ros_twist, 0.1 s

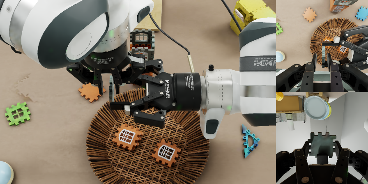R 388 62 186, -5 100 0, -100 -5 0, 54. L 387 71 209, 0 0 -100, 5 -100 0, 28. Camera -7 2 867, 50 2 -86, 4 -100 0

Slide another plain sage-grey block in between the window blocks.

right_twist: {linear: {x: 0.000, y: 0.000, z: 0.000}, angular: {x: 0.00, y: 0.00, z: 0.00}}
right_gripper: {position: 0.014}
left_twist: {linear: {x: 0.000, y: 0.000, z: 0.000}, angular: {x: 0.00, y: 0.00, z: 0.00}}
left_gripper: {position: 0.000}
